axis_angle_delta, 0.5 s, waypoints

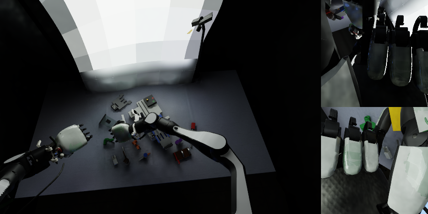R 474 154 50, -11 -3 -99, 24 -97 1, 16, tips 51 94 63, 57 55 70, 21 75 0, 32 74 -16, 44 72 -32. L 376 336 195, -11 -15 -98, 62 -78 5, 51, tips 36 -112 69, 39 -39 77, 15 -76 5, 30 -74 -7, 46 -73 -20. Camera 135 9 953, 45 -5 -89, -11 -99 0

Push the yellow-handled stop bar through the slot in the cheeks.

right position: 2.3 6.1 3.6; rotation: 0.15 -0.13 -0.98 31.3; gripper: 0.0
left position: 0.0 0.0 0.0; rotation: 0.96 -0.24 0.11 0.1; gripper: 5.7; thumb: 0.0 0.1 0.0; index: 0.0 -0.1 0.0
